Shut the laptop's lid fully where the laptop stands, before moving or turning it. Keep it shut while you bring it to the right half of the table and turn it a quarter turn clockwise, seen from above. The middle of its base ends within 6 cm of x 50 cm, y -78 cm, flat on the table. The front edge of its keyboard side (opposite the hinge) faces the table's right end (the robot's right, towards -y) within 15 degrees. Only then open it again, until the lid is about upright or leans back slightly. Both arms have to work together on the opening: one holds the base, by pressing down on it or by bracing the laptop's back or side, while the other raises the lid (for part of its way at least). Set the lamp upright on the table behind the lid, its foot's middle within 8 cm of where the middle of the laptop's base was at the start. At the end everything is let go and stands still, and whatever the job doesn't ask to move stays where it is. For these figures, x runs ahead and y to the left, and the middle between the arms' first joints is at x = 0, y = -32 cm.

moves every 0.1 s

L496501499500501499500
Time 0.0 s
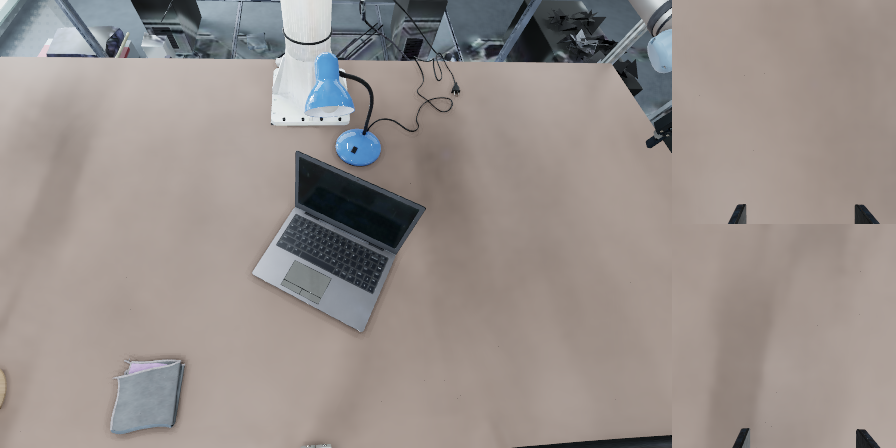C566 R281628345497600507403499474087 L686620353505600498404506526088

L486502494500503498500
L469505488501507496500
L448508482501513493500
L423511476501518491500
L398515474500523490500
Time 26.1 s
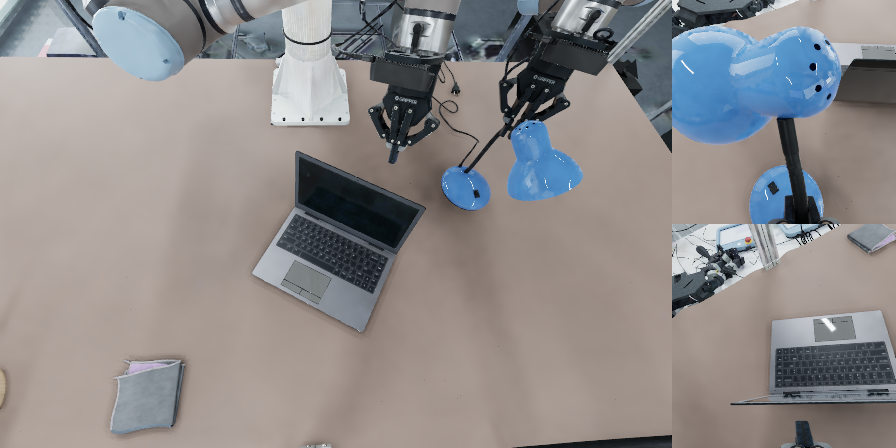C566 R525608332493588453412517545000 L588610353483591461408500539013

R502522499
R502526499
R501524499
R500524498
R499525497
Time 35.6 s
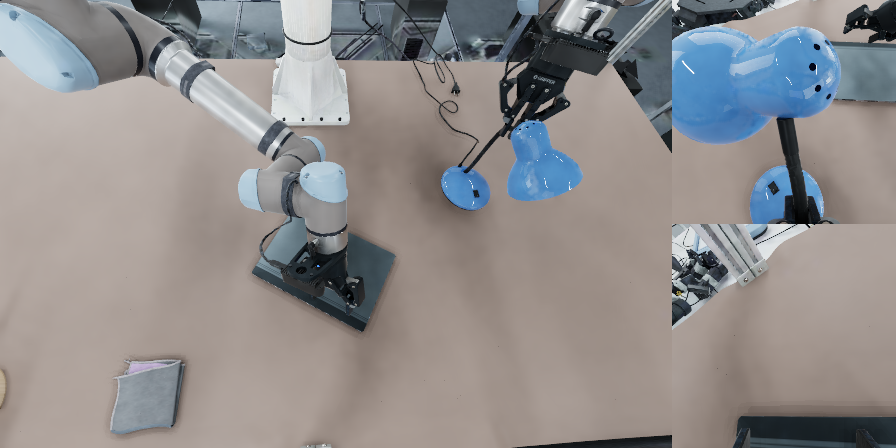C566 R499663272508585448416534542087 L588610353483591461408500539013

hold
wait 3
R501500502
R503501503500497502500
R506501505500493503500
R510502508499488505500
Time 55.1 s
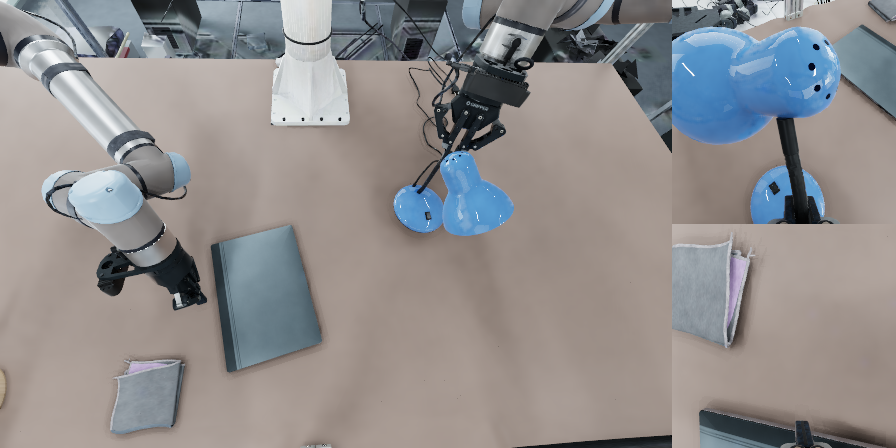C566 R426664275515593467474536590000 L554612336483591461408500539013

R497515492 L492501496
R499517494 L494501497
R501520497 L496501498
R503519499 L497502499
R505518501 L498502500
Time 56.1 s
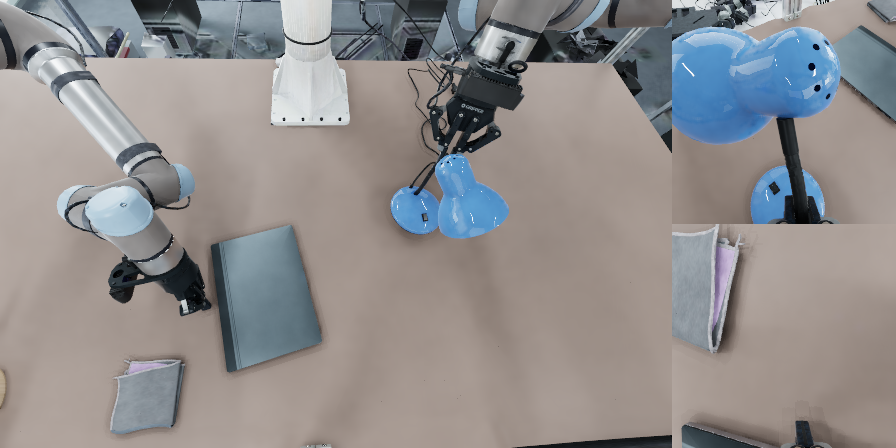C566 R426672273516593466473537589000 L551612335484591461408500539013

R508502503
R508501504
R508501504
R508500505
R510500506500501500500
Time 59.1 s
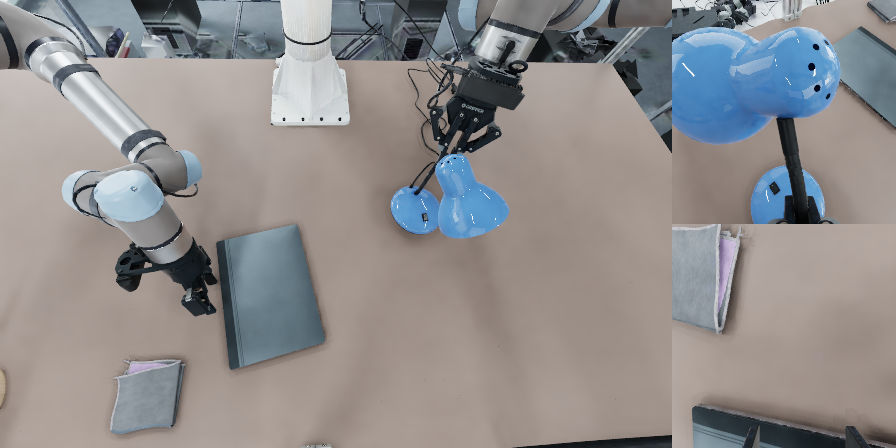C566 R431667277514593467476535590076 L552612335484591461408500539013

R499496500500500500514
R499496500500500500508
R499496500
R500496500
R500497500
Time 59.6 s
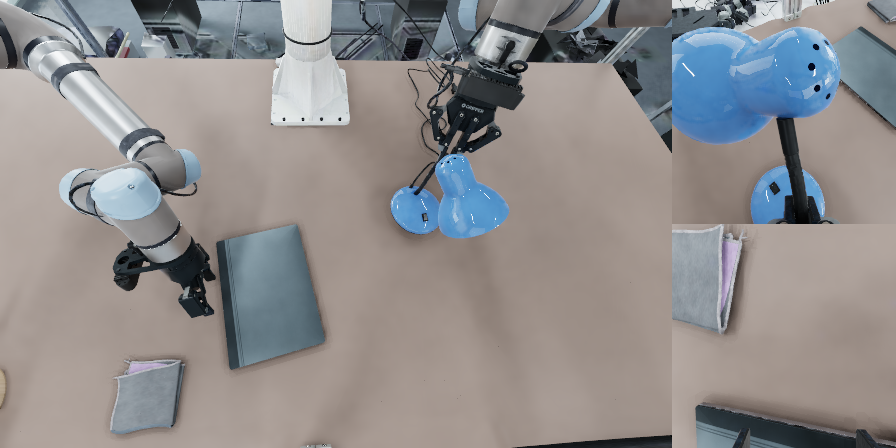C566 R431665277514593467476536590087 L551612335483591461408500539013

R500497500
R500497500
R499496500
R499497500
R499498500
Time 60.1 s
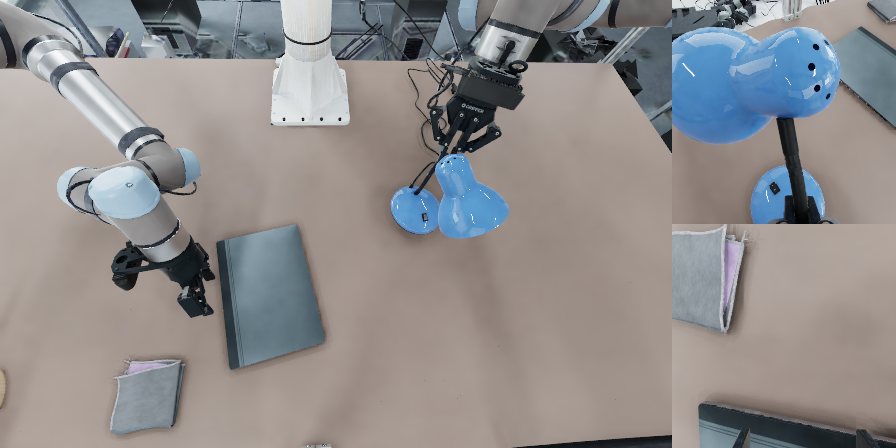C566 R431664277514593467476536590087 L551612335483591461408500539013

hold
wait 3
R501500499500499501500
R504501498499496502500
R509502495497492504500
R515503491495488507500
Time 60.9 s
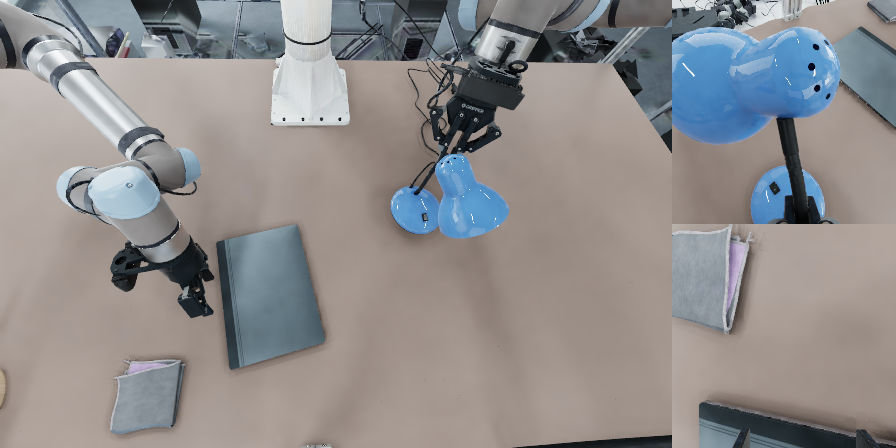C566 R431664276514593467473536589087 L551612335483591461408500539013

R522504488493483509500
R529506487492478512500
R535506484491473515500
R540505483490469518500
R545504482489466521500
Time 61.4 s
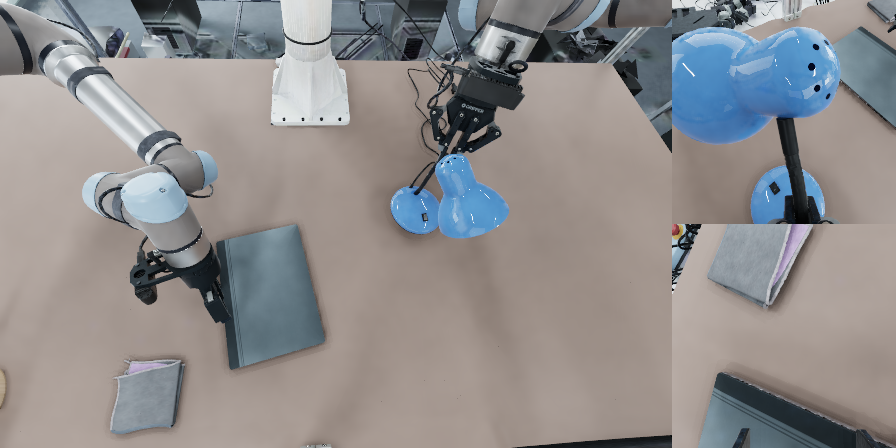C566 R439665271510592461448538577087 L551612335483591461408500539013

R549503482488464523500
R553502482487462525500
R555500483487460527500
R557498485487459528500
R558496486488459530500
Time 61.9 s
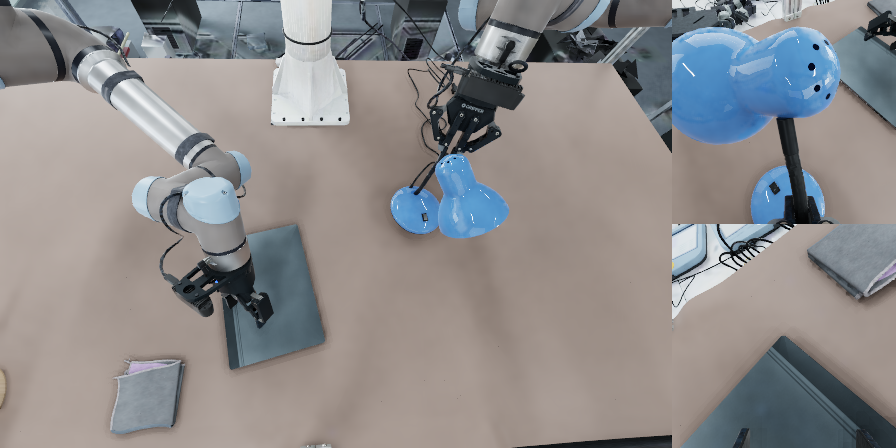C566 R452666266504588453417529548087 L551612335483591461408500539013

R559494488489460531500
R559492490490461531500
R557490493490463531500
R555489495491465530500
R552488497492467528500
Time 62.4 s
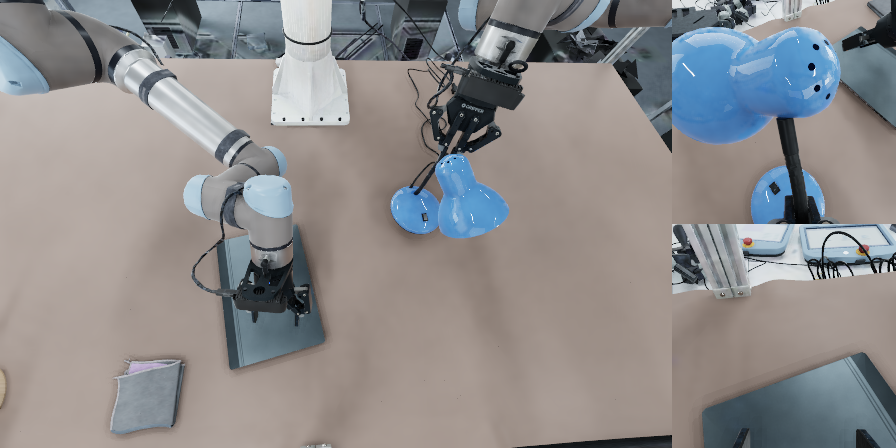C566 R470663262497582443400500505087 L552612335483591461408500539013

R548487498493470526500
R543488500494474524500
R537489501495478520500
R530491501496483517500
R523493502497488512500
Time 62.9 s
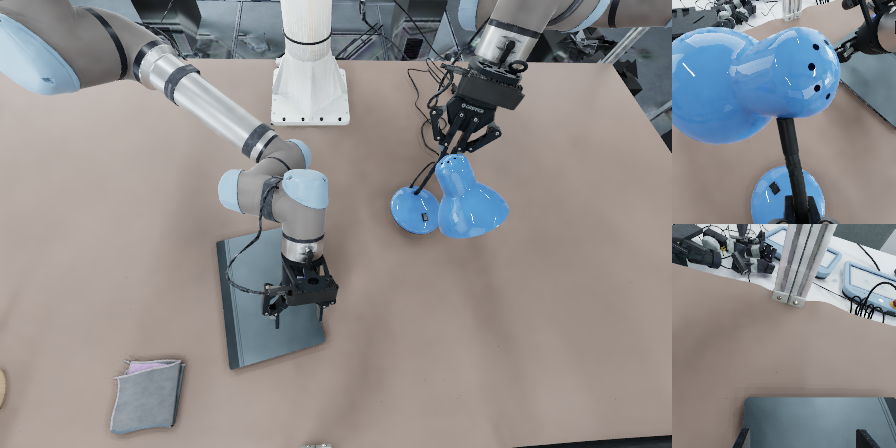C566 R481660262494577437405476480087 L552612335483591461408500539013

R516496502498492508500
R511498502499495504500
R507499502499497502500
R505500502
R505500502
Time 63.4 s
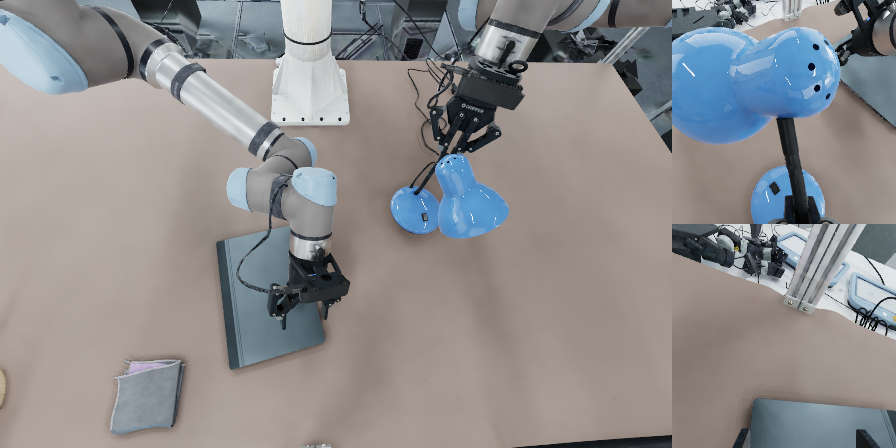C566 R484659262493576435408470475087 L552612335484591461408500539013

R504500502
R504500502
R503500501
hold
hold
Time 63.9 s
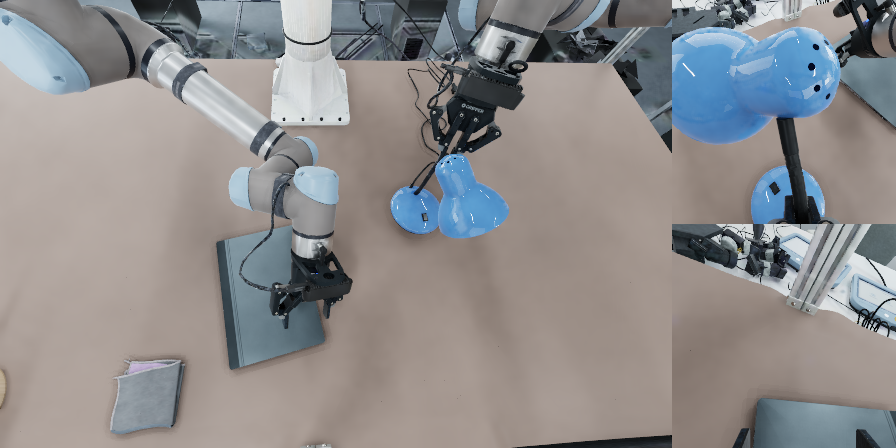C566 R485659262494576435408470475087 L552612335484591461408500539013

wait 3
R499506500
R499512500
R499517500
R499520500
R499522500
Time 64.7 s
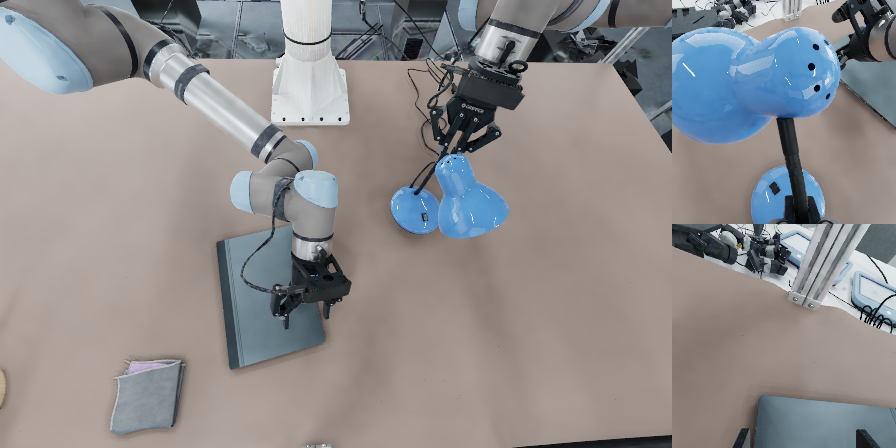C566 R484662262494576435408470475087 L552612335484591461408500539013

R499523500
R499524500
R498522499
R497520499
R496514499
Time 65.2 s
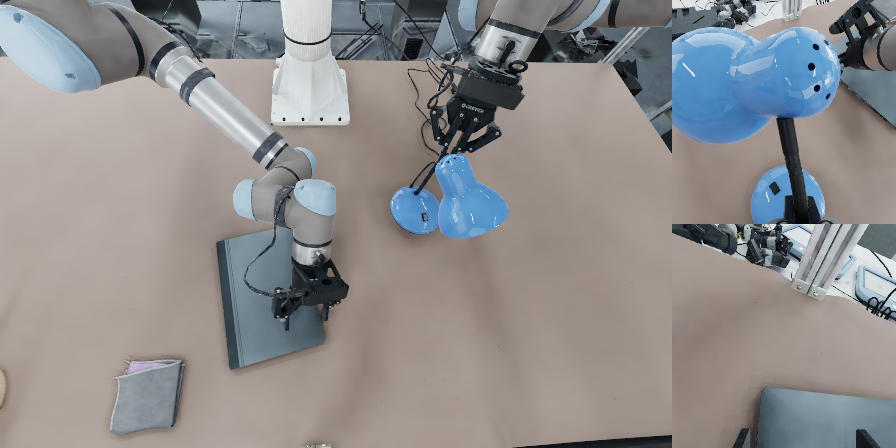C566 R484669262494576435408470475087 L552612335484591461408500539013

R495509499
R494505499
R494502499
R493501499
R491501499
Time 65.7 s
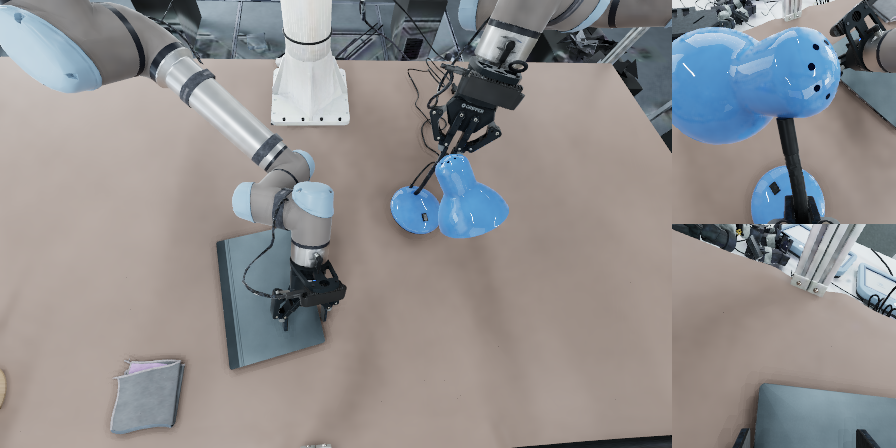C566 R483671262494576435408471475087 L552612335484591461408500539013

R490500499501501500500
R489500499501502500500
R487500498501503500500
R486500498501504500500
R483500498500504501500
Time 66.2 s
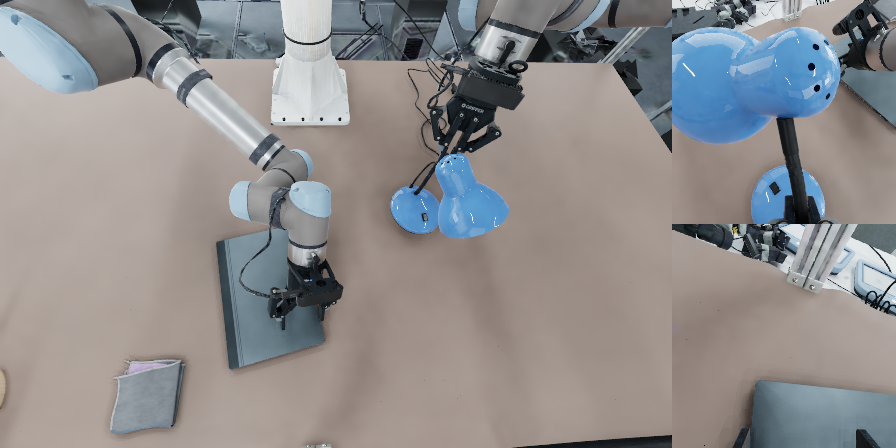C566 R482670262493576436407471476087 L552612335484591461408500539013

R480501498500505501500
R477501498500506501500 L498500499
R475501499501507501500 L496500498
R472502499501507501500 L492500495
R470502500502508501500 L488500494
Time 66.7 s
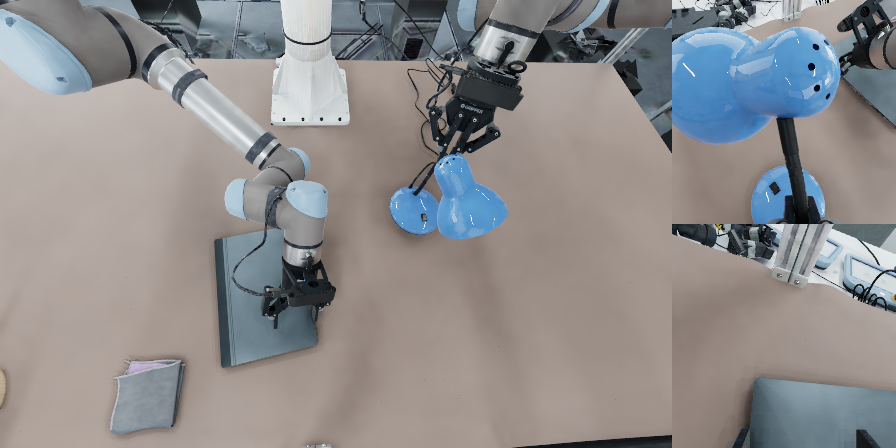C566 R477670262490577436406472481087 L551612334484591461408500539013

R472502500502507502500 L488500494
R470503501503508502500 L486501493
R469504502503508502500 L485501493
R469505503504508502500 L484501493
R500500500500500500500 L500500500
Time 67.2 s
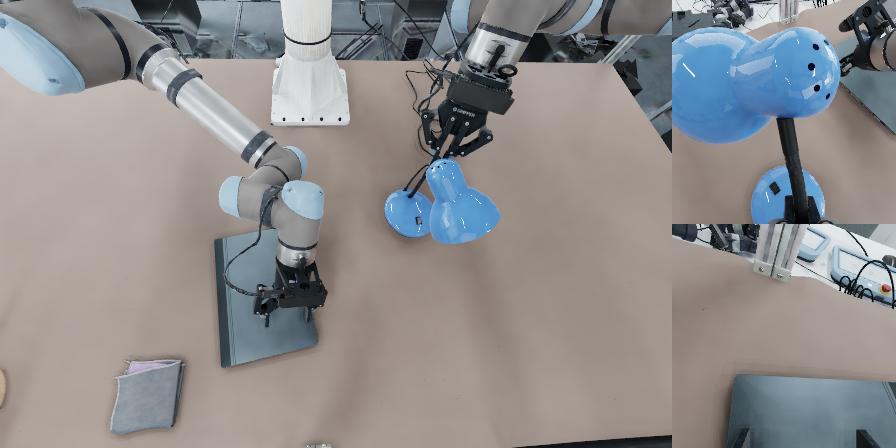C566 R473669263486578438405472485087 L547612332484591461408500539013

L500500500
R503500499 L503500501
R503500499 L502499501
R507500499
R507500498
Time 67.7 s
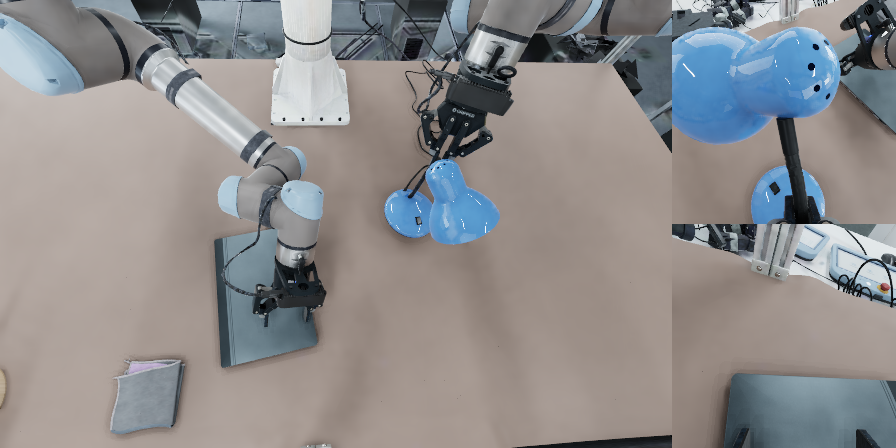C566 R473669263486578439405472486087 L547612332484591461408500539013

R507500498
R506500499
R504500500
R504500501
R503500501
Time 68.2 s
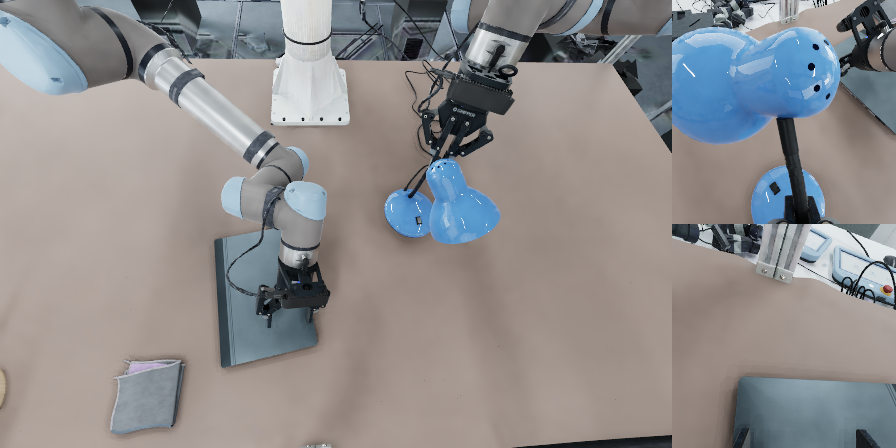C566 R474669262487577438405472485087 L547612332484591461408500539013

R503500501
R503499501
R503499501
R504499501
R504499501
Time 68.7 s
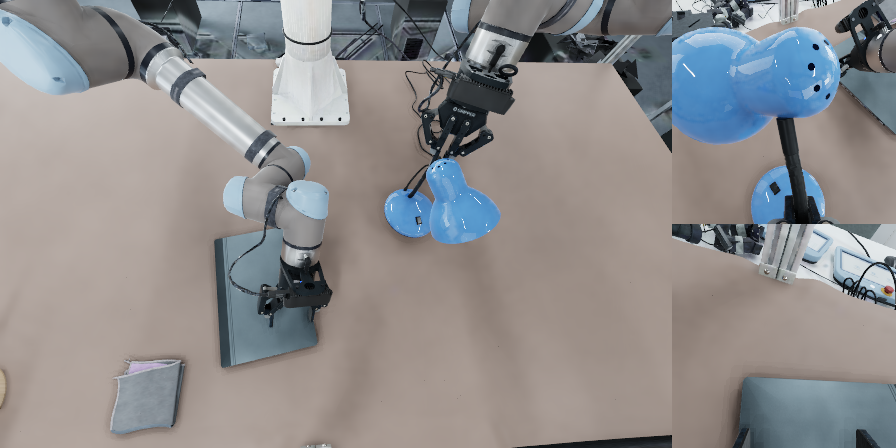C566 R476669263487577438405472485087 L547612332483591461408500539013

R503499500
R502499500
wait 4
R503495500500499500500
R507491499499497501500
R511486499499495501500
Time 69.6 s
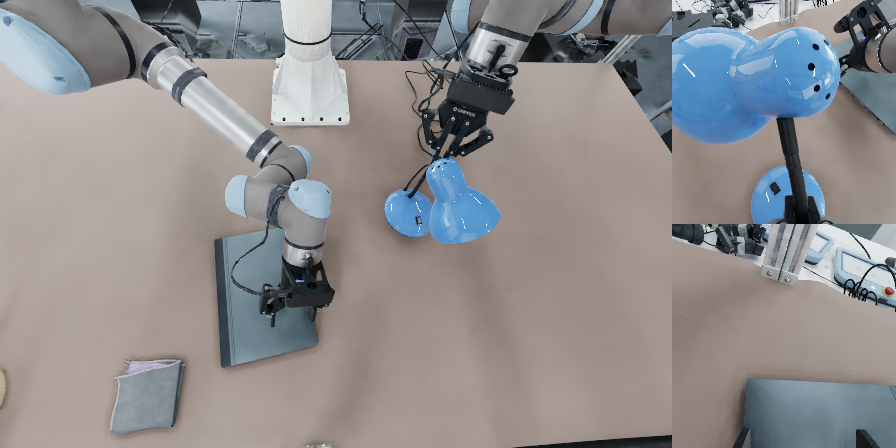C566 R477668263487577438405471484087 L547612332483591461408500539013

R510487499499496501500
R509495499499496501500
R507505498499496500500
R506511498499496500500
R503515499499497500500
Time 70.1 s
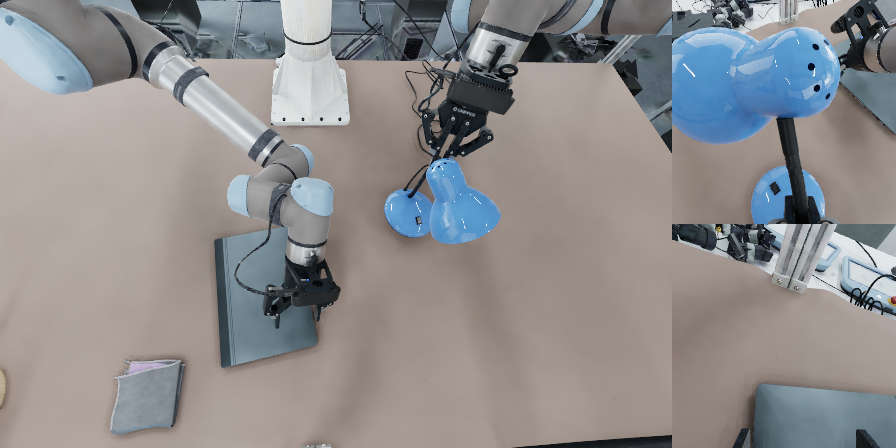C566 R479667262489577437406471481087 L547612332483591461408500539013

R500516499
R498512499
R496508499
R495504499
R495502499
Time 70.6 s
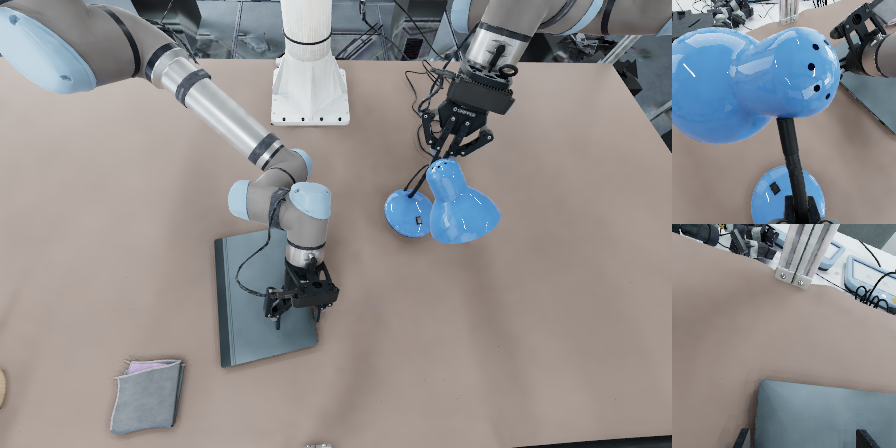C566 R479670262490576436407470480087 L547612332484591461408500539013

R493501499
R491501499501501500500
R490500499
R489500499501502500500
R487500499500503500500
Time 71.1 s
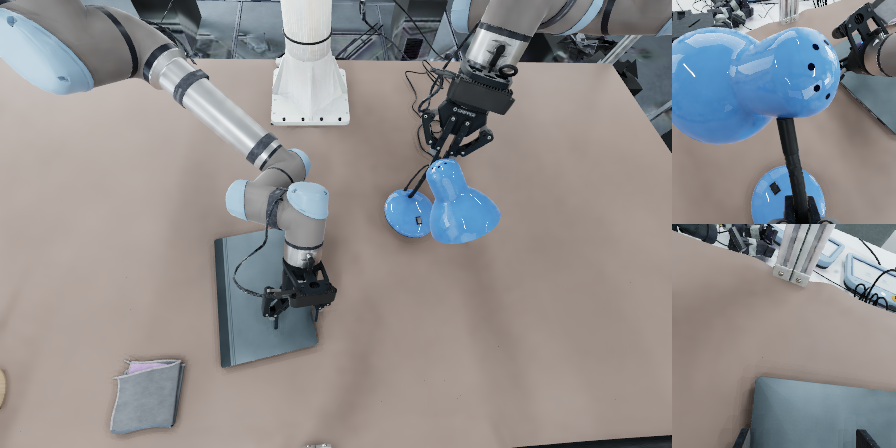C566 R478671262490577437407471480087 L547612332484591461408500539013

R486500499500504500500
R483500499500504501500
R480501499501505501500
R479501499501505501500
R478501499501505501500
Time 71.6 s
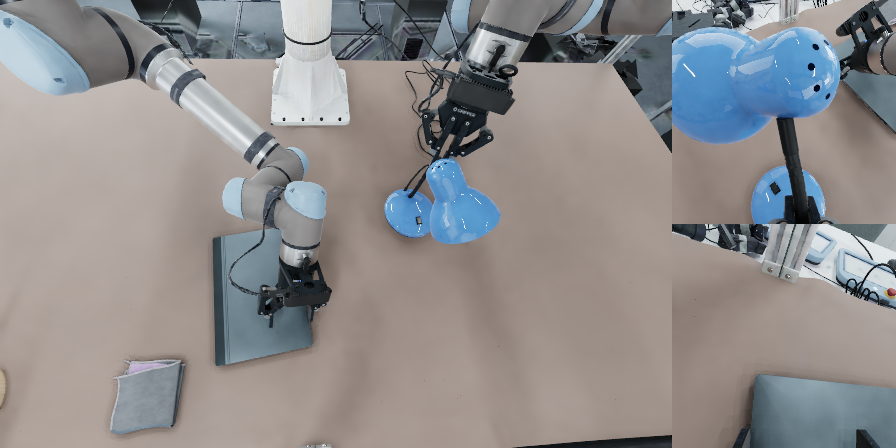C566 R475670263488577437406471483087 L547612332484591461408500539013

R478501500502506501500 L499500500
R478502500502506501500 L498500499
R477502501503506501500 L495501498
R477502501503506501500 L493501497
R477502501503506501500 L491501496
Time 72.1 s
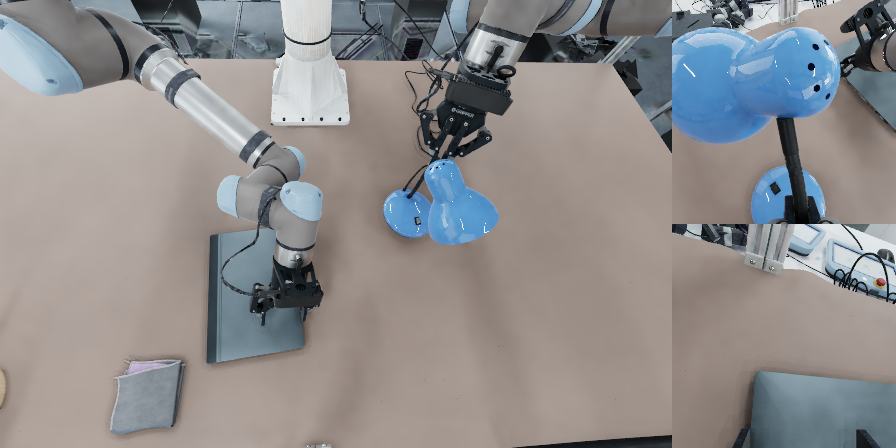C566 R471670263484578440405471487087 L547612332483591461408500539013

R477502501503506501500 L490501495
R478502502503506501500 L489501495
R477502502503506501500 L489501494
R477502502503506501500 L489501494
R477502503503506501500 L489500494
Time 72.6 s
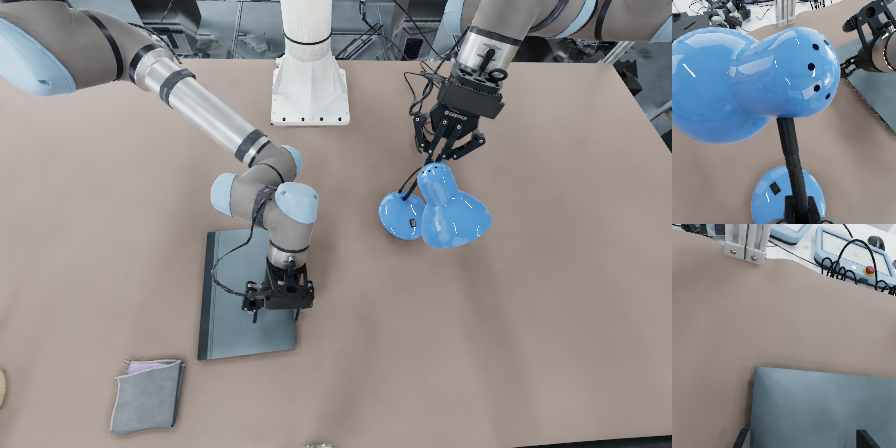C566 R466670265481580443405471492087 L543612330483591461408500539013

R477502503503506501500 L489500494
R477502503503505501500 L488500494
R477502503503505501500 L488500494
R477502503504505501500 L488501495
R477502504504505501500 L488501495
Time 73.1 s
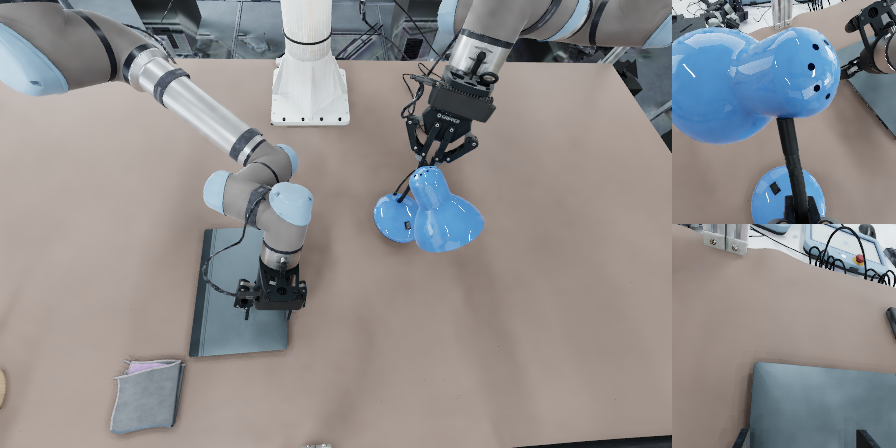C566 R461670266478582447404471496087 L540612328483591461408500539013

R477503504504506501500 L489501495
R476503505504506501500 L489501494
R476504505504506501500 L489501494
R475504506504505501500 L488500494
R476505506504505501500 L488500494
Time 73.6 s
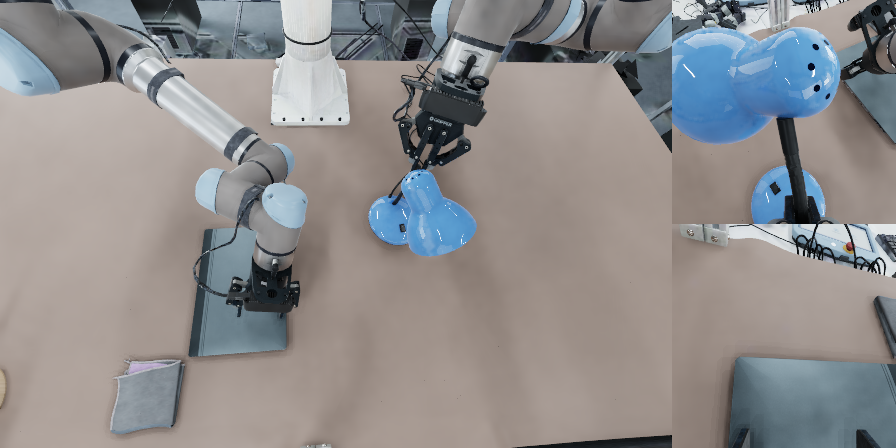C566 R457670267476583450404472499087 L537612327483591461408500539013

R476505507503505501500 L488500494
R500500500500500500500 L500500500
R500500500 L500500500
R502500499 L502500501
R502500499
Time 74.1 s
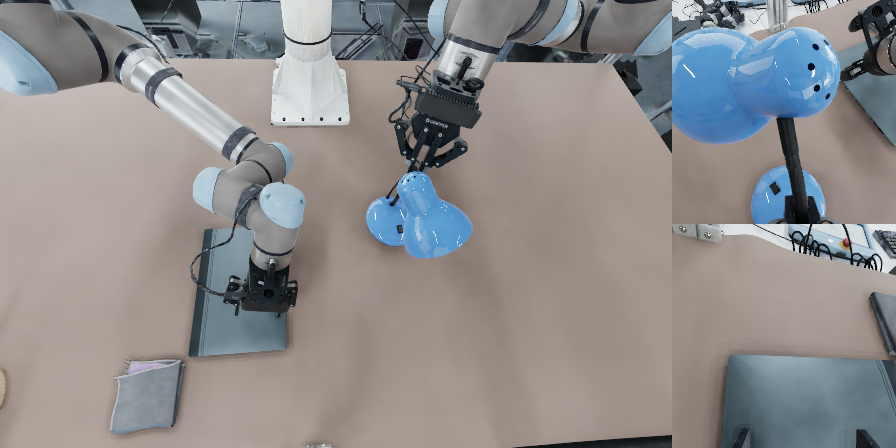C566 R456670268475584451404472500087 L535612326484591461408500539013

R501499499
R505499498
R505499498
R506500498
R505500499
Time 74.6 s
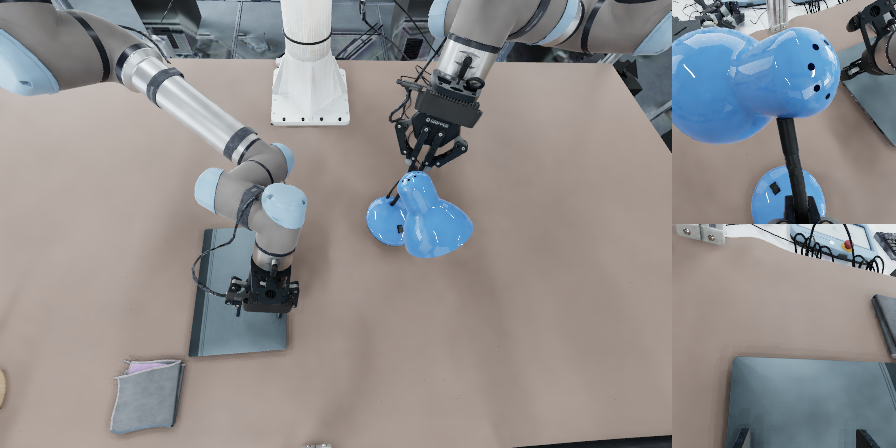C566 R457670267475584451404471500087 L535612326484591461408500539013

R505500499
R503500500
R503500500
R503499500
R503499500
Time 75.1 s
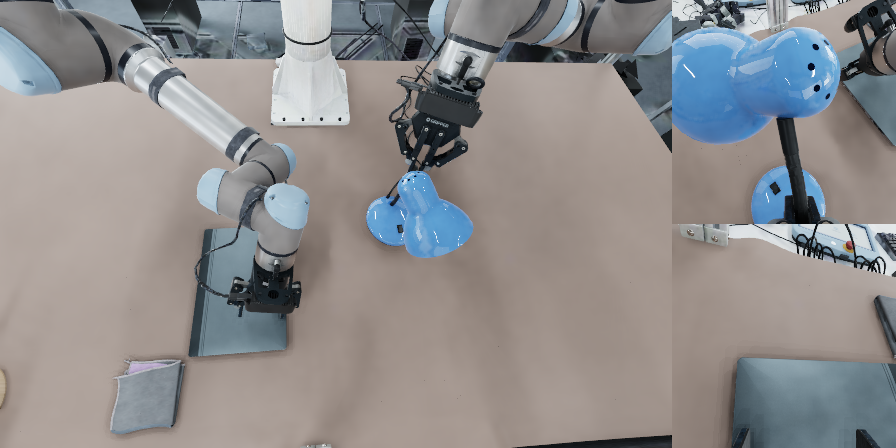C566 R458670267475584451404471500087 L535612326484591461408500539013

R504499500
R504499500
R503499500
R502499500
hold
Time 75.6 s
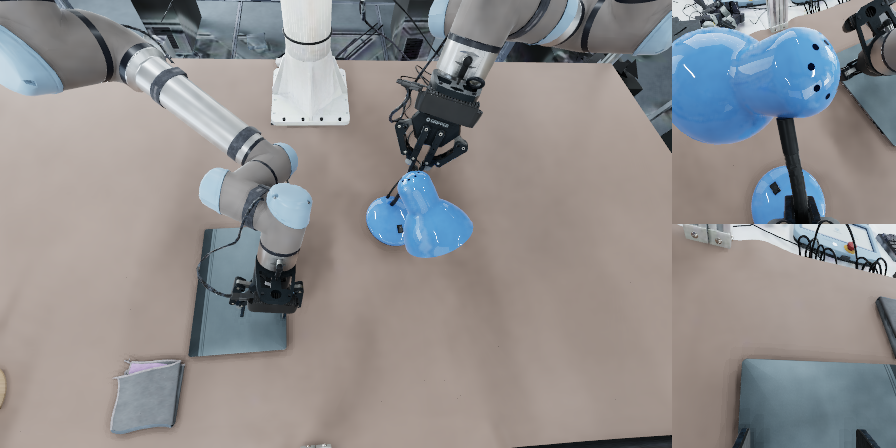C566 R459669267475584451404472500087 L535612326483591461408500539013

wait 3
R503496499499498500500
R507491498498497500500
R511486497497495501500
R510487498497495501500
R509496498497495501500
R509505497497495501500
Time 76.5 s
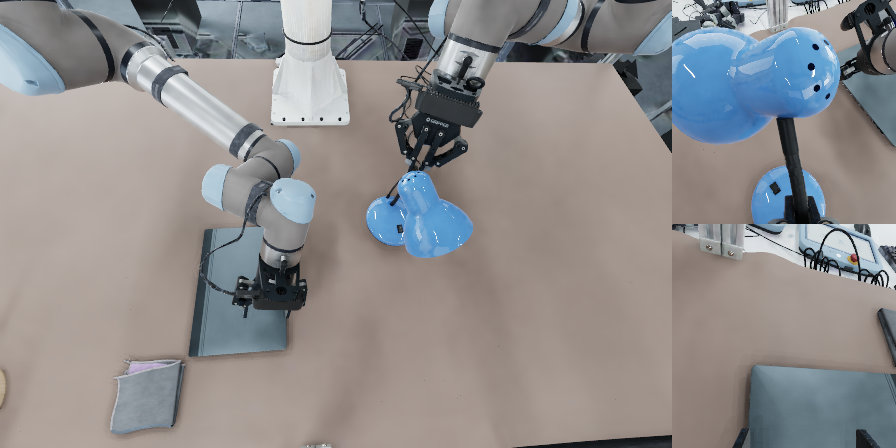C566 R462666266476582448404471497087 L535612326483591461408500539013

R508511497497495500500
R504515498498496500500
R501516498499497500500
R498512499
R496509499
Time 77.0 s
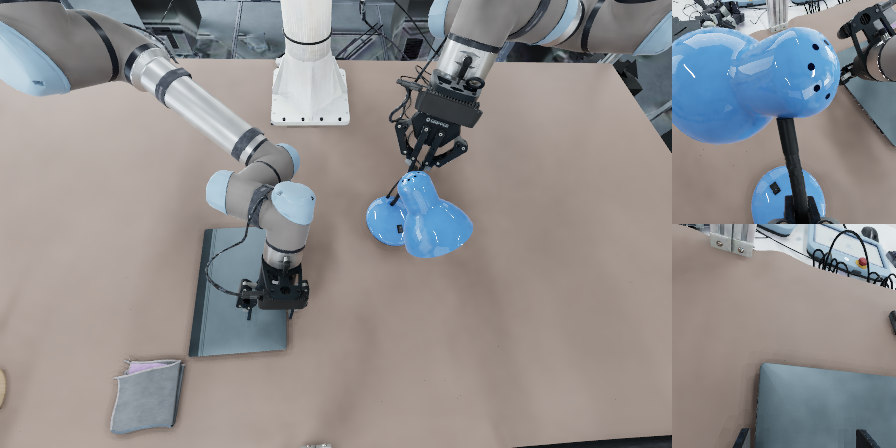C566 R463670266478581446405471494087 L535612326484591461408500539013

R495505499
R494503499
R493502500
R491502500500501500500
R491500501
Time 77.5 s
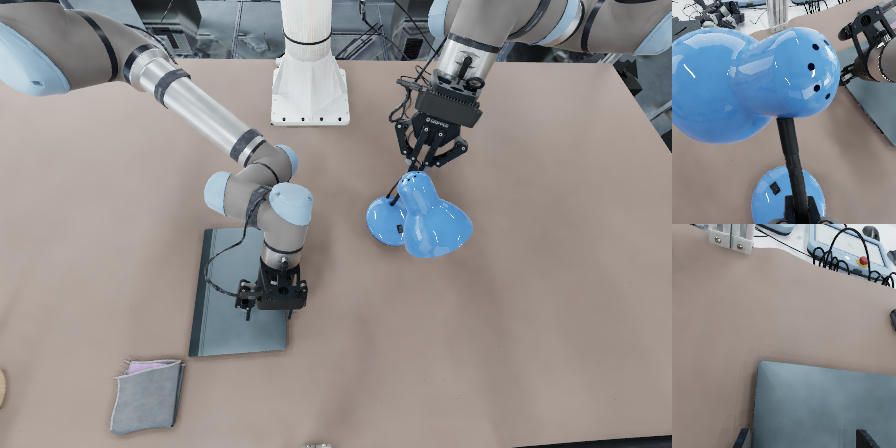C566 R462671266479581446405471493087 L535612326484591461408500539013

R490500501501502500500
R488500501501503500500
R487500501502504500500
R484500500502504501500
R483501500502504501500
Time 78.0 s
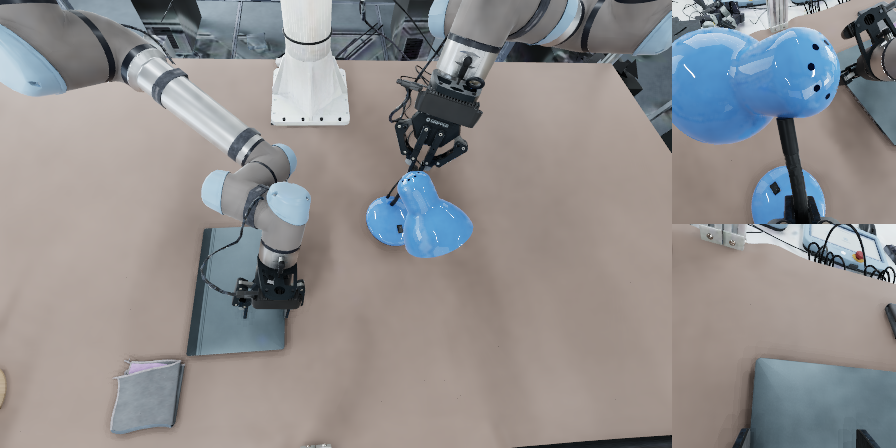C566 R460671267478582447404471495087 L535612326484591461408500539013

R483501500502504501500
R483501500502504501500
R483501501502504501500
R483501501502504501500
R483501501502504500500
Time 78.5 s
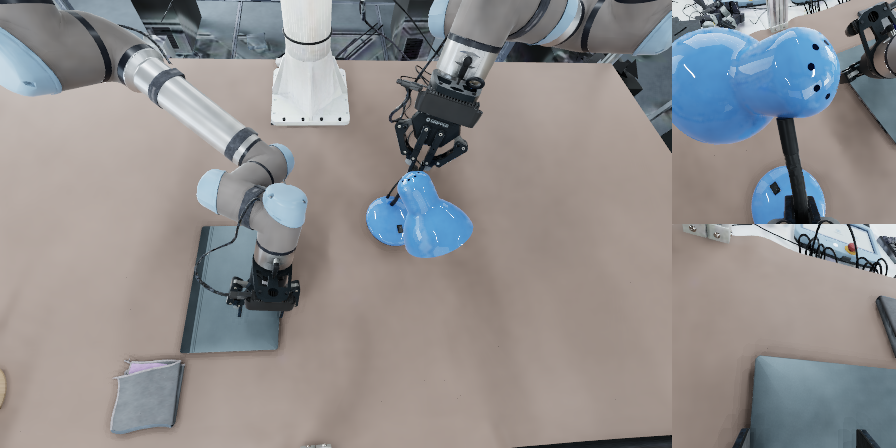C566 R457671267475583450404471498087 L535612326484591461408500539013

R483501501502504500500
R483501501502504500500 L498500499
R484501502502503500500 L496500498
R484501502502503501500 L494500497
R484501502502503501500 L493501496
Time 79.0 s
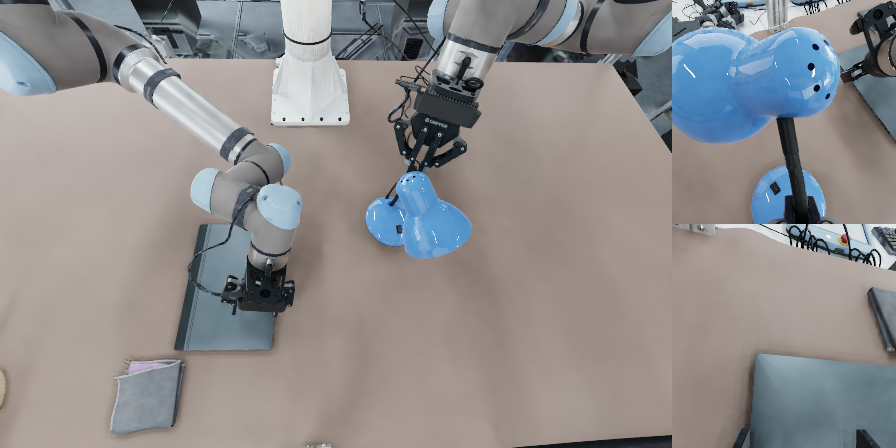C566 R454671268474584452404471501087 L534612326484591461408500539013

R483501502502504501500 L492501496
R483501502502504501500 L492501496
R483501502502504500500 L491501497
R483501502502504500500 L491501497
R483501502502503500500 L491501497
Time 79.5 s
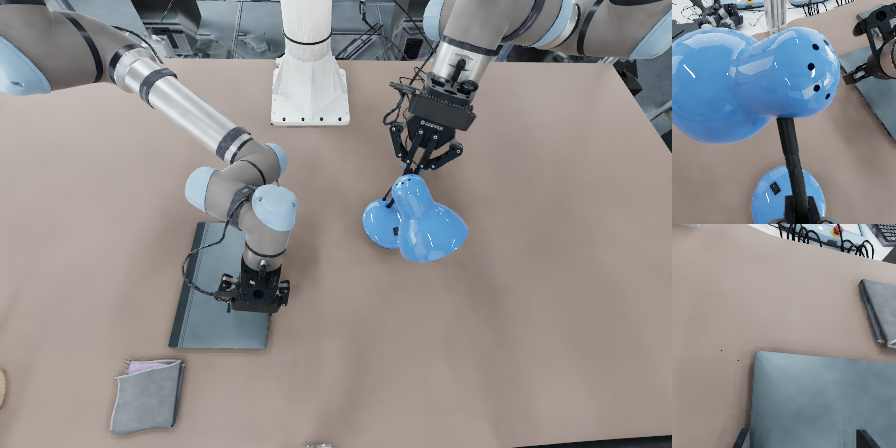C566 R451671269473585455404471503087 L532612324484591461408500539013

R484501502502503500500 L490502497
R484500503502503501500 L490502497
R484500503502503501500 L490502497
R484500503502503501500 L490502497
R484501503502503501500 L490501497
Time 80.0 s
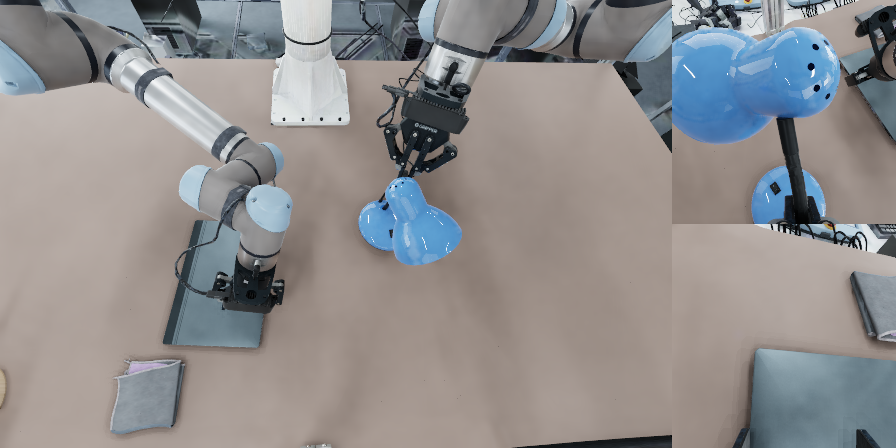C566 R448671271471586457404471505087 L530612323484591461408500539013

R484501503502504500500 L490501498
R484501503502504500500 L490501498
R483501504502504500500 L491502498
R483501504502503500500 L491502497
R484501504502503500500 L491502497
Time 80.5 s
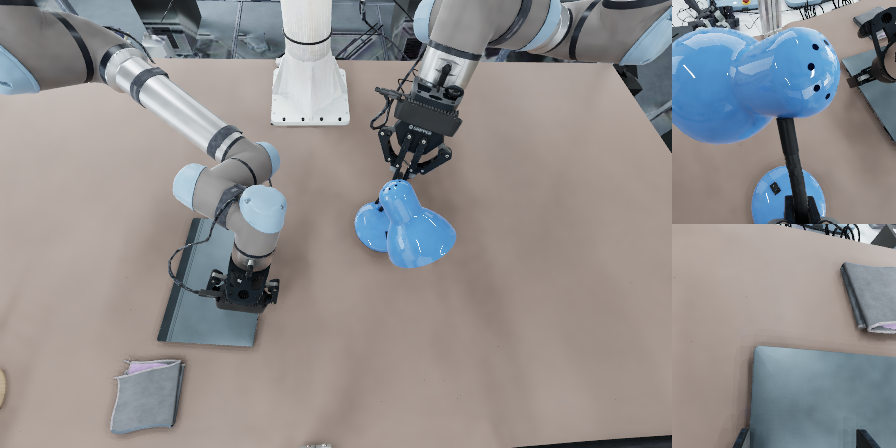C566 R444671272470587460405471508087 L527612322484591461408500539013

R484501504502503500500 L490502497
R485501504502503501500 L490501497
R484501504503503501500 L490501497
R484501504503503501500 L490501497
R484501504503503500500 L490502497
